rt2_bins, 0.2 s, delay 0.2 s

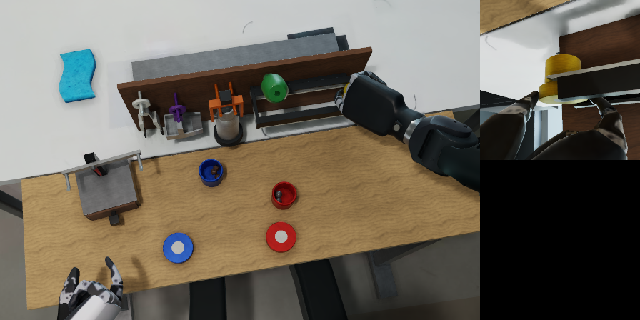R 567 -215 126, 68 -21 -70, 32 95 3, 56, tips 6 86 175, 8 159 188, -6 95 121, -25 98 124, -43 98 120. L 309 287 161, 92 21 -34, 21 -98 -3, 43, tips 4 110 164, 5 176 168, 14 112 108, 34 115 106, 51 120 104. Camera 182 60 1021, 31 -4 -95, -13 -99 0

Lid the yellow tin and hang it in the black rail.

0 128 128 128 128 128 128 224 128 128 128 128 128 128 128 128 128 128 128 128 128 128 128 128 128 128 128 128 128 123 128 128 128 128 128 128 128 128 128 128 128 128 128 128 128
